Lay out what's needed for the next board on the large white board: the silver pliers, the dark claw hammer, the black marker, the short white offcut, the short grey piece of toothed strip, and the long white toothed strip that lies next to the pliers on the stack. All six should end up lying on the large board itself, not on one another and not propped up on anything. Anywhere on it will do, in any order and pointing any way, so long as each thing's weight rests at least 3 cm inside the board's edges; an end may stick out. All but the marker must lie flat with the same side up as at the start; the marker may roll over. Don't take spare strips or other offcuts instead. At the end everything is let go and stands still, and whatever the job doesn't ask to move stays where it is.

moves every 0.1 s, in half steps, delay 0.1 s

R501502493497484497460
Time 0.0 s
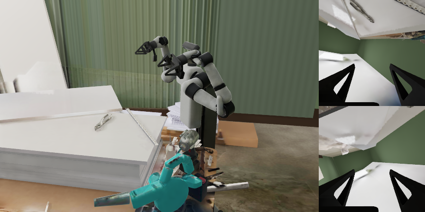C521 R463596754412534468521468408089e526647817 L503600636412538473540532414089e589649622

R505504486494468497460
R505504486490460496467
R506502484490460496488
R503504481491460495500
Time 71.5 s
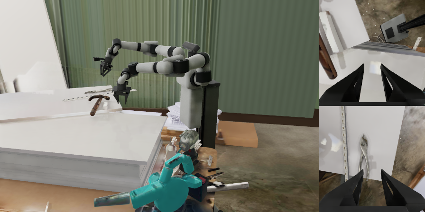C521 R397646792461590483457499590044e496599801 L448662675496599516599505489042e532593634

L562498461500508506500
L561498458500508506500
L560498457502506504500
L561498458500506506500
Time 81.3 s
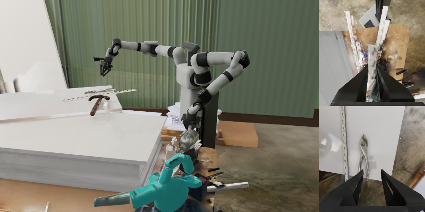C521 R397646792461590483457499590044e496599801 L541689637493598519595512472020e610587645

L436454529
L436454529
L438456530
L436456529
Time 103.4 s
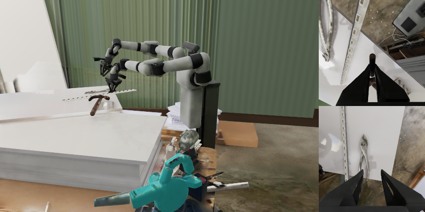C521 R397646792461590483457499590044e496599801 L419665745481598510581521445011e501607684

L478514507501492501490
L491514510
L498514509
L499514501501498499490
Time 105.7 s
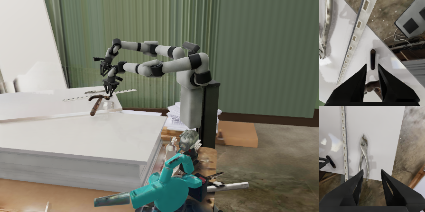C521 R397646792461590483457499590044e496599801 L416665746480597510583522449028e501608688

L522440490
L526440486
L534446482
L540452482
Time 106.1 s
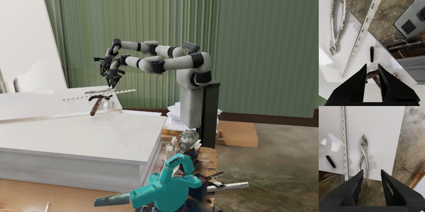C521 R397646792461590483457499590044e496599801 L421653746480597511583523449028e502602682

L544460481
L546462479
L527476484
L508490488
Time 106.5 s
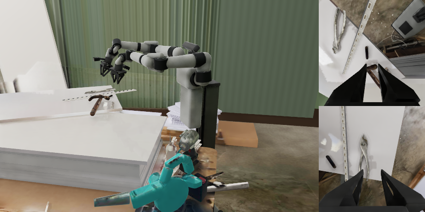C521 R397646792461590483457499590044e496599801 L429647744480597511583523449028e504598675

L501500493
L501500493
hold
hold
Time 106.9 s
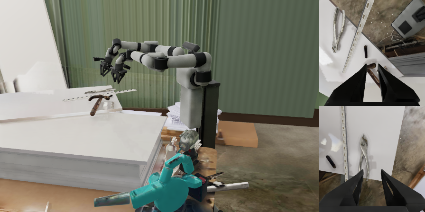C521 R397646792461590483457499590044e496599801 L429647743480597510583523449028e505597674

hold
hold
hold
hold
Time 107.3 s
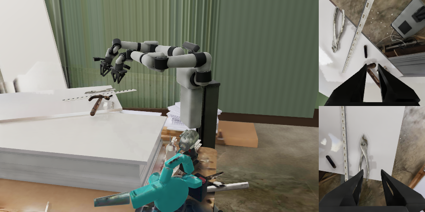C521 R397646792461590483457499590044e496599801 L430647743480597510583522449028e505597674

hold
hold
hold
hold
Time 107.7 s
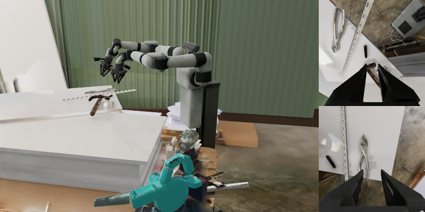C521 R397646792461590483457499590044e496599801 L430647743480597510583522449028e505597674

hold
hold
hold
hold
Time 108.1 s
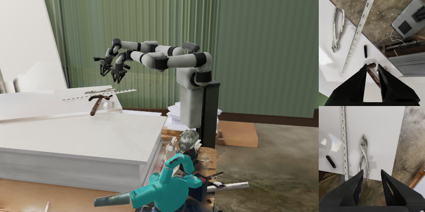C521 R397646792461590483457499590044e496599801 L430647743480597510583522449028e505597674

done
